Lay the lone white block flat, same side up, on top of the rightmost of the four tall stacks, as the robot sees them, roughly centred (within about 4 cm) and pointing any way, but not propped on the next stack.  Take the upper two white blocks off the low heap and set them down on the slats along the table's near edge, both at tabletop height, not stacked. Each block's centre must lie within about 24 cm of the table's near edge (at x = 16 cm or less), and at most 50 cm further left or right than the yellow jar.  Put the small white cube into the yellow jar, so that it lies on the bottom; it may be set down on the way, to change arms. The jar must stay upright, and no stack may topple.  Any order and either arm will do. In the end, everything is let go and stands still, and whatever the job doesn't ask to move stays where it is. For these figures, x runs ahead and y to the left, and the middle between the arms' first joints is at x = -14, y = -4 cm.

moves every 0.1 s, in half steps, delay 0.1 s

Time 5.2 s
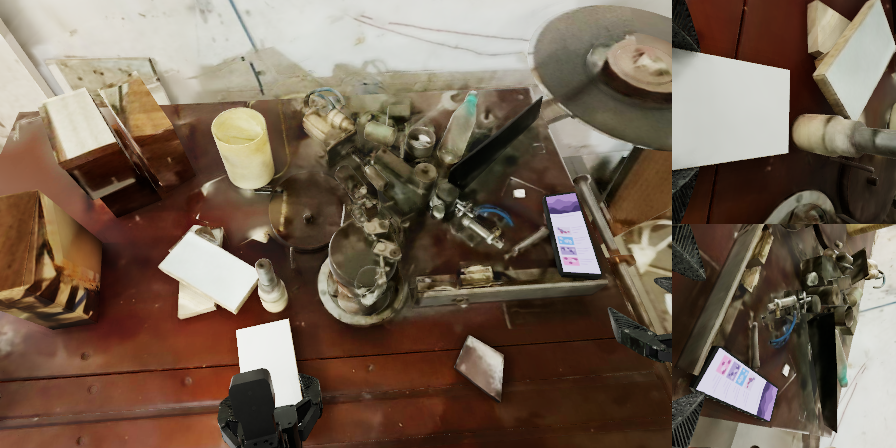C560 R608657314463558573588496548094e586651206 L466687285485572568597499522092e432646174

L398498480502502502490
L439512485
L469520494
L494514497500500500514
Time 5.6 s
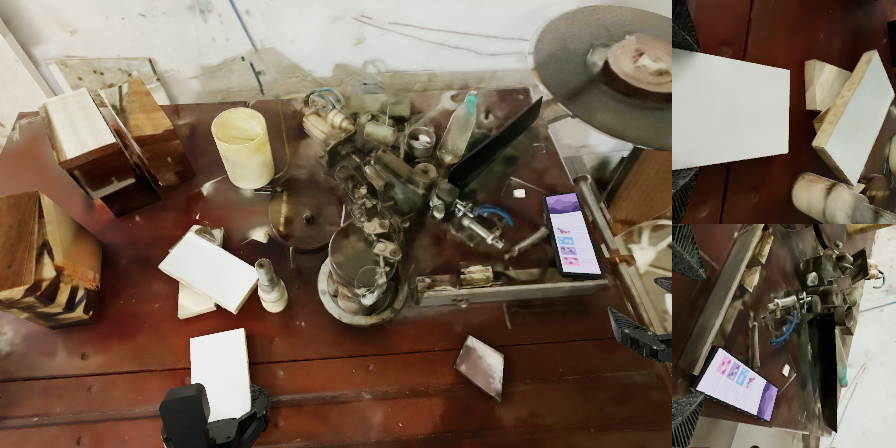C560 R608657314463558573588496548094e586651206 L450689282485572568598500521092e418637166

L498504500
hold
hold
hold
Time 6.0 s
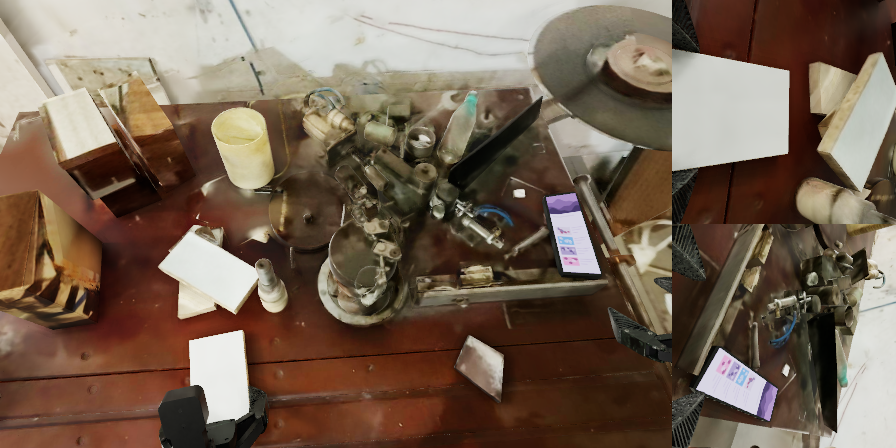C560 R608657314463558573588496548094e586651206 L449690282485572568598500521094e418635165

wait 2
L503498494512500502500
L503496490523500505500
L512506473522502505500
L512506471522502503500
